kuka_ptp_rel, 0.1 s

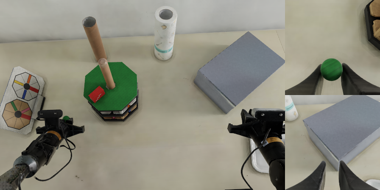R joints 0 48 -26 4 19 -1, 265 -306 211, 81 -3 -59, -6 -100 -3, 17. L joints 5 89 -23 33 -13 -26, 314 309 65, 63 -4 -77, -4 -100 2, 23. Camera 70 22 865, 39 0 -92, -5 -100 -2

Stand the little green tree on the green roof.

R: GRIP(16.8)
L: PTP_REL {A1 -0.05, A2 -0.08, A3 -0.01, A4 0.32, A5 0.01, A6 -0.22}
L: GRIP(0.0)
